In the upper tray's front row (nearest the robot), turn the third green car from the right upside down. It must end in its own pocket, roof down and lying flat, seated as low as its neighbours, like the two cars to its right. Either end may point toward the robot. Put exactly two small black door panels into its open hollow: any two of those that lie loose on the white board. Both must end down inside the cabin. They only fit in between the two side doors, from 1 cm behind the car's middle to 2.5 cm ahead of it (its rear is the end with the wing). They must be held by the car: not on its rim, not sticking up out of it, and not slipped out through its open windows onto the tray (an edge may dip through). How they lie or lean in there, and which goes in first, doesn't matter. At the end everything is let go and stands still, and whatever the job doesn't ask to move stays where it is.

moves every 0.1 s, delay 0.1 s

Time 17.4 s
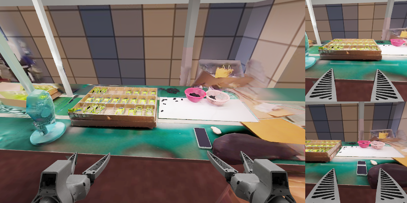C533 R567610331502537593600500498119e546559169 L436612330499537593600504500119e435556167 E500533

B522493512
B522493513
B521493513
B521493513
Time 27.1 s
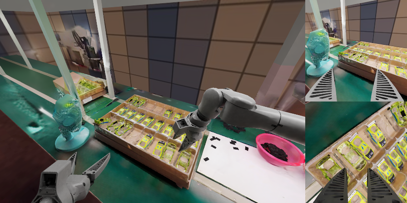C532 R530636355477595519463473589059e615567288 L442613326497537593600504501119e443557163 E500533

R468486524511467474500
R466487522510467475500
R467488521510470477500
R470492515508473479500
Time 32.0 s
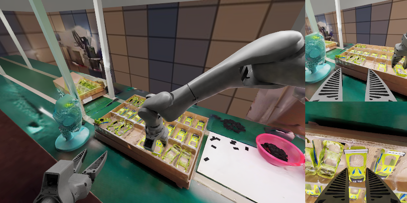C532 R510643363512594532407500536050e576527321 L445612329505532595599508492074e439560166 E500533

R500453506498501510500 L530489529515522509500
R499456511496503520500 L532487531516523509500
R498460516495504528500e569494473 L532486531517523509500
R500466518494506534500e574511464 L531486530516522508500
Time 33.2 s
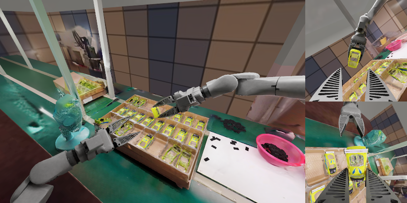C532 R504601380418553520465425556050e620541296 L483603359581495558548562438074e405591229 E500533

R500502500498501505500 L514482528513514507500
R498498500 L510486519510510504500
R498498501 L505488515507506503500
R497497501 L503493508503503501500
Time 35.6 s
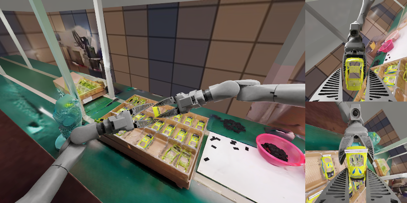C532 R504601380414547519471424559049e619545296 L505596375592494539529577444074e412593263 E500533

hold
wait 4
L500500500501500500495
L500500500501500500495
L500500500501500500492
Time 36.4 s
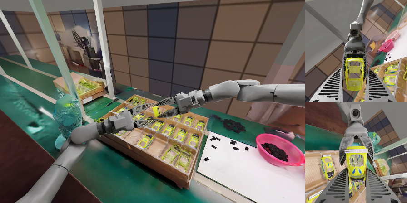C532 R504601380414547519471424559049e619545296 L506596375592494540529577444070e412593264 E500533

L500500500500500500492
L500500500500500500492
L500500500500500500492
L500500500500500500492
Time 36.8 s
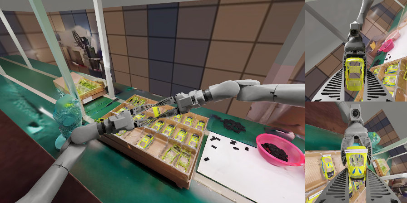C532 R504601380414547519471424559049e619545296 L506596375592494540529578444058e412593264 E500533

L500500500500500500492
L500500500500500500492
L500500500500500500495
L500500500500500500495
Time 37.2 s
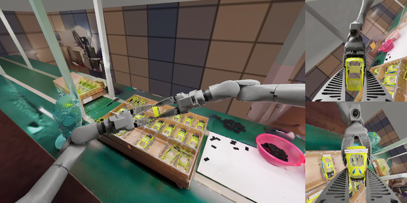C532 R504601380414547519471424559049e619545296 L506596375592494540529578444054e412593264 E500533

L500500500500500500506
hold
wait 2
R500500500500500500521
R500500500500500500521
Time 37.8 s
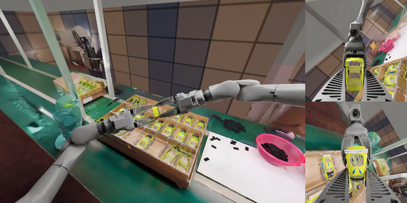C532 R504601380414547519471424559053e619545296 L506596375592494540529578444054e412593264 E500533

R500500500500500500514
hold
hold
hold
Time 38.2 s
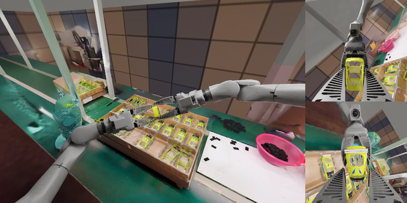C532 R504601380414547519471424559069e620545295 L506596375592494540529578444054e412593264 E500533

hold
R501499500
R503499500
R512494497
R520489495
R535484492499501497500
R546483489498503495500
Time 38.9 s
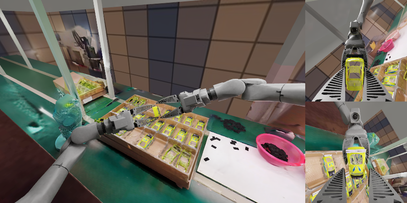C532 R510598379414548519471425559069e622544292 L506596375592494540529578444054e412593264 E500533

R553491487493508488500
R556501485489512482500
R556509483486516476500e516485470 L500504499502502504500
R557516481484520471500e509487483 L500507497505505508500
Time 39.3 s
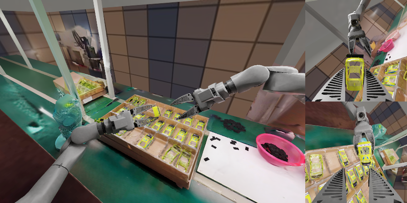C532 R529597372428566521465439571069e630537282 L506597375592495539528578444054e412593265 E500533

R557522477481521469500 L500513495510509517500
R559522476481521468500 L500517493514512524500
R555520480483519469500 L499518493518516529500
R553521482484516470500 L498520493519518531500
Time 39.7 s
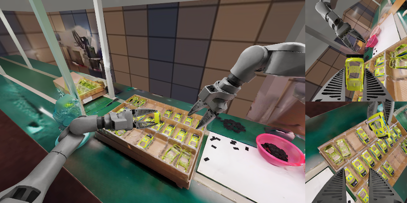C532 R553606364468594515470475592069e630531283 L507604371595515526498589454054e409586273 E500533

R549525492488505477500 L496518495520517532500
R547528502492496483500 L497517495521517532500e489459531
R546535512496484490500 L498517493521518532500e491458530
R544536520498475495500 L494515496521518532500
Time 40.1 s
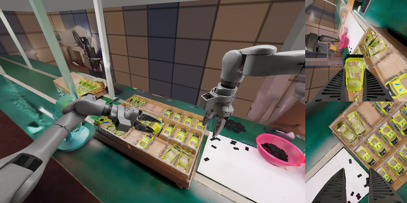C532 R573617362498600502468497595069e624528292 L507616366584553511449584484054e407573287 E500533

R546542521499471498500e497507504 L496517495521519534500
R547545522499470499500e492508510 L499518494522520535500
R537530522500475500500 L501516494522519533500e512470528
R529526515500481499500 L502515495521518532500e512459530
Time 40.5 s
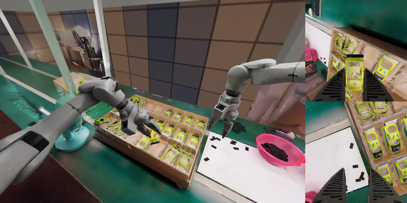C532 R590632371499600501435499576069e622531295 L505627361551585511415548523054e409562297 E500533

R518518506499489499500 L498509501518515527500
R509510501499495499500 L498503505517513523500
R504504501e497492504 L500500505512509515500e515462521
R503501501e498489503 L502494507508505509500e511470514
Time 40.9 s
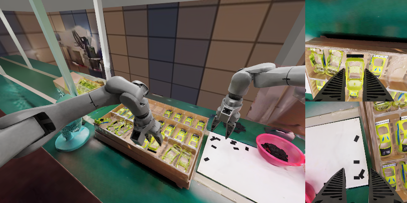C532 R596639373500600500425500566069e619534298 L505635358520595522413508548054e415548308 E500533

R500495505 L501493508505502504500
R500497503 L501494506
L499498503
L499499502
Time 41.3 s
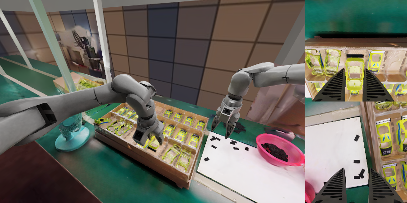C532 R596638374500600501424499565069e619532299 L505634359516595526414500551054e417542311 E500533

L499499502
L500499502
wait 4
R500504500500500500495 L500502501
R500508500500500500495 L500505501
R500519500500501500490 L500513500
R501528500500501500490 L500520499e499493501
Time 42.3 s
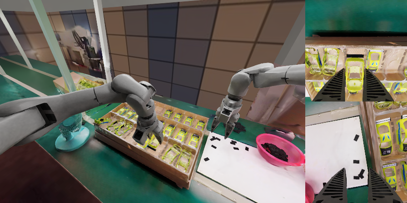C532 R595640374499600501425499566062e618532299 L505634361516595528414499551054e417542311 E500533

R502536499499501499490 L500524497e500491502
R502539498499501499490 L499518505
R502537498499501499490 L500519503
R503533498500500499490 L500521497
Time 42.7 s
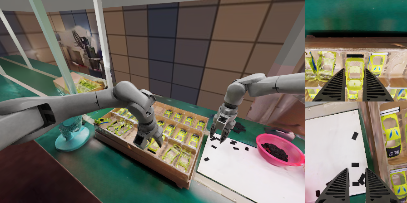C532 R595653375499600501426499567045e616538301 L505642362516595528414499551054e418541311 E500533

R503526498500500499491 L501517495e500498501
R503520497499500499495 L500514495e500494501
R502512499 L500503502
R501507499 L500502501
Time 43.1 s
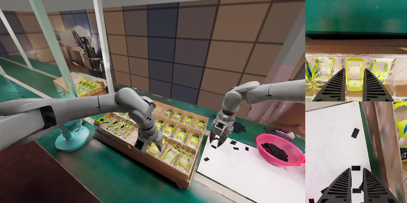C532 R596661374500600501426499567034e614542302 L505648360516595527414500551054e419542312 E500533

R501504499 L500502499
R501502499 L500502499
L500502498
L500502498
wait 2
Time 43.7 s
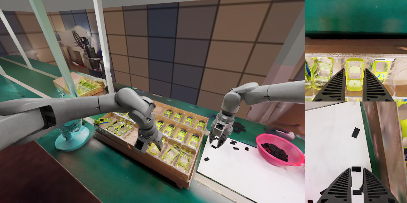C532 R596662374500600500426500567034e613543302 L505649361516595527414500551054e419542312 E500533

hold
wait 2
L500501499500500499514
L500501499500500499509
L499501499500500500505
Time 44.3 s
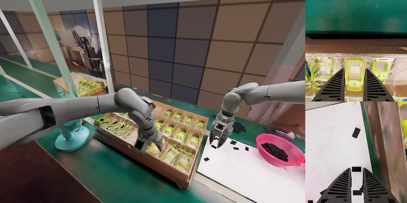C532 R596663374500600500426500567034e613543302 L505649361516595527414500551061e418542312 E500533

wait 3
L500499500
hold
L500493501
L500488501
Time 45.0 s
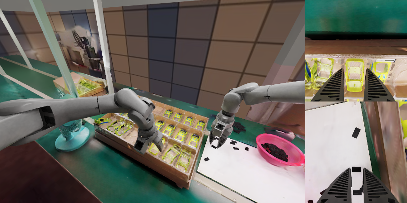C532 R596663374500600500426500567034e613543302 L505649360516595527414500551064e418541312 E500533

L502480500e499480503
L503476499e500475503
L510476499501503499500
L515481494502506499500
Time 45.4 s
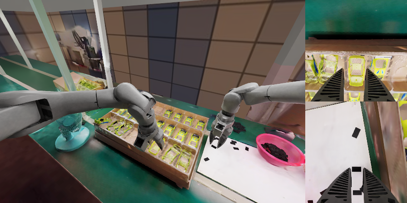C532 R596663374500600500426500567034e613543302 L506642359517595527414501551064e419536313 E500533

L527491482501510499500
L535497476501512499500e518493509
L533500478501512499500e519493509
L529497484502510499500
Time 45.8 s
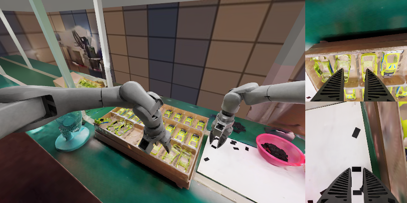C532 R596663374500600500426500567034e613543302 L516640352521594525422501562064e422534315 E500533

L520499489501507500500
L513500491500505500500
L505500497
hold
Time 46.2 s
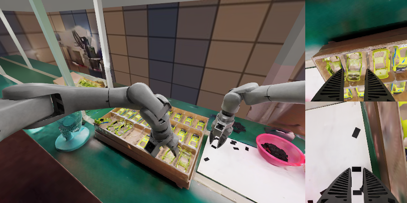C532 R596663374500600500426500567034e613543302 L524639348524594525427501568064e427533316 E500533

hold
hold
L500503500
L500505500
L500509499
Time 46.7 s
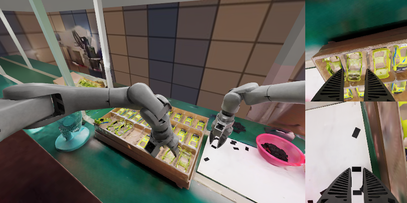C532 R596663374500600500426500567034e613543302 L524640349524594525428500569064e427534316 E500533

L500514498
L500516498
L500517498e503503501
L500514498e503501501
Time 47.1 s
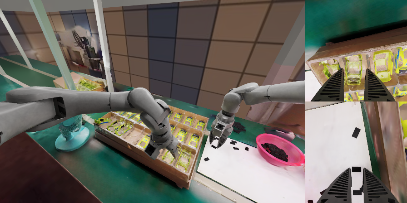C532 R596663374500600500426500567034e613543302 L523645348524594525428500569064e427536316 E500533

L501506501
L501503501
L501503500
L500503499
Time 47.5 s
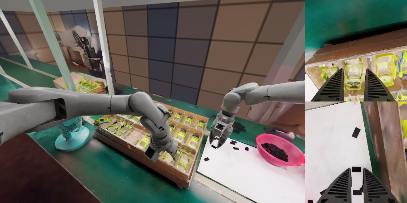C532 R596663374500600500426500567034e613543302 L523648348524594525428500569064e428536317 E500533

L500502499
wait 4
L500501500500500500495
L500501500500500500495
L500500500500500500492
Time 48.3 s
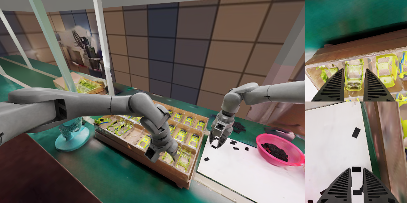C532 R596663374500600500426500567034e613543302 L524648348524594525428500569060e428537317 E500533

L500500500500500500492
L500500500500500500492
L500500500500500500492
L500500500500500500495
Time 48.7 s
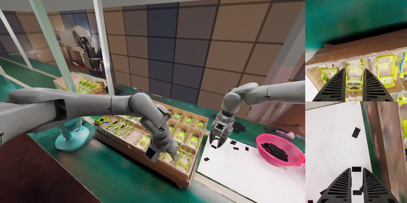C532 R596663374500600500426500567034e613543302 L524648348524594525428500569054e428537317 E500533

L500500500500500500495
L500500500500500500506
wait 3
L500499501500498500500
L499499501500496500500
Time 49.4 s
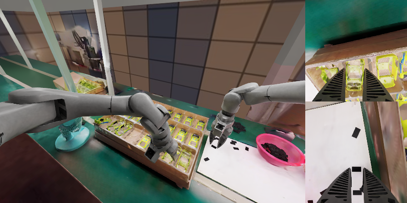C532 R596663374500600500426500567034e613543302 L524648348524594525427500569054e428537317 E500533

L497499500500491500500
L497499500500486500500
L497499500500485500500
L498500500500485500500e505496502
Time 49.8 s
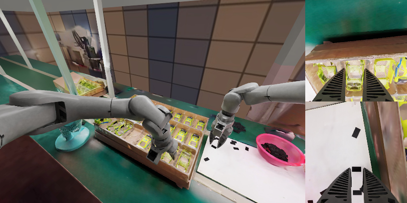C532 R596663374500600500426500567034e613543302 L522648349520594528418500558054e428538316 E500533

L499500499499490500500e506490503
L500499501500495500500
hold
Le501494501
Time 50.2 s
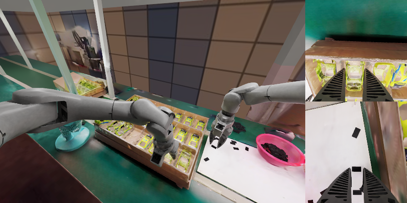C532 R596663374500600501426500567034e613543302 L521648349516594530412500547054e430537317 E500533

Le501494501
hold
hold
hold
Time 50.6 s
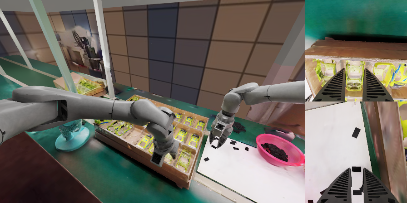C532 R596663374500600501426500567034e613543302 L521648349516594530412500547054e430536317 E500533

R500503500
R500505500500501500500
R500505500
R499505501
R499506501
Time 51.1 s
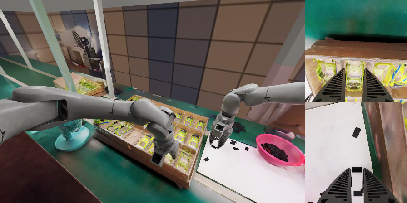C532 R596664374500600500426500568034e613544302 L521648349516594530412500547054e430536317 E500533

R499506501
R499504501
R499502501
hold
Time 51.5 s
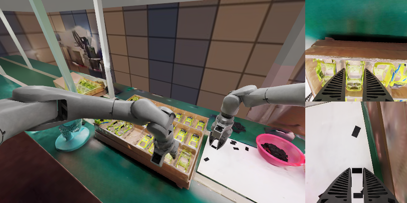C532 R596666374500600500427500568034e613545303 L521648349516594530412500547054e430536317 E500533

hold
hold
hold
R499501500
R499502500
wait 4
R500501500500501500495
R500501500500501500495
R501501500500500500495
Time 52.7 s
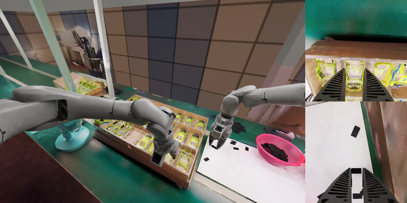C532 R596666374500600501426500568030e612545303 L521648349516594530412500547054e430536317 E500533

R501500499500500500495
R501500499500500500495
R500500500500500500495
R500501500500500500495
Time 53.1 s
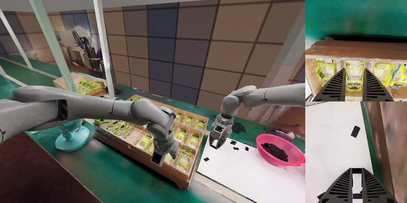C532 R596666374500600501426499568027e613545303 L521648349516594530412500547054e430536317 E500533

hold
R500500500500500500509
hold
hold
